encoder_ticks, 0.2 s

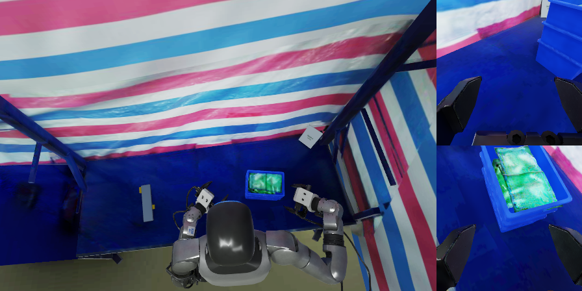R joints 26 -52 -31 -16 24 1 71, 169 -241 127, 42 63 -65, 88 -46 13, 79. L joints 11 14 -11 -29 1 19 -29, 231 27 70, 67 -68 -30, -70 -71 3, 82. Camera -11 32 1153, 37 -2 -93, -8 -100 -1
2346,1455,1692,1867,2325,2063,2860,79,2172,2211,1926,1720,2062,2268,1717,82

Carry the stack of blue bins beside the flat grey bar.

2295,1532,1754,2004,2308,1949,2878,80,2149,2188,1837,1814,2112,2192,1728,82
